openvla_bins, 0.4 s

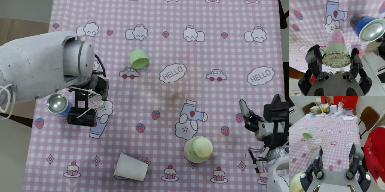R 307 8 751, -13 -85 52, 99 -13 4, 88. L -163 -17 828, 0 28 96, -99 -10 3, 91. Camera 924, 0 -28 -96

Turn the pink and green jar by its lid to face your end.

128 128 128 128 128 128 189 126 136 127 128 144 182 108
